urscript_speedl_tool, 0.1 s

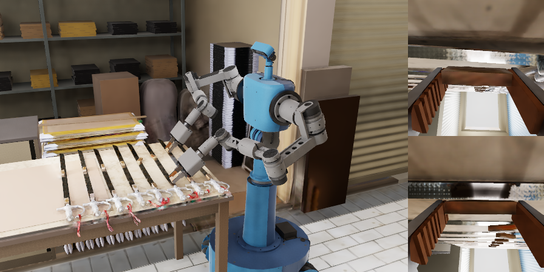R -187 782 1949, -61 76 -22, 36 1 -93, 48. L -137 775 1576, -74 62 -27, 36 2 -93, 44. Camera 806, 0 34 94, 100 0 0

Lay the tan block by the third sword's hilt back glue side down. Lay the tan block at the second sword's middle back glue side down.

speedl(in_tool([0.000, 0.000, 0.000, 0.00, 0.00, 0.00]), a=5) # right
rq_move(97) # right
speedl(in_tool([0.004, 0.000, 0.000, 0.00, 0.00, 0.00]), a=5) # left
rq_move(104) # left
